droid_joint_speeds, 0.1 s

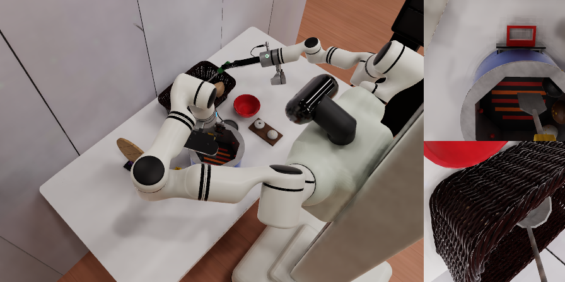R joints 20 98 83 57 -64 37 -221, 529 -216 165, 74 54 -39, -15 71 69, 18. L joints -64 -57 -59 -110 84 -77 173, 308 105 290, 13 -29 -95, 90 43 -1, 19. Camera -96 540 1202, 36 -39 -85, -74 -68 0

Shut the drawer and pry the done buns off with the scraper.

[0.02, 0.19, 0.32, -0.44, 0.21, 0.39, -0.70, 1.00, 0.00, 0.00, 0.00, 0.00, 0.00, 0.00, 0.00, 1.00]
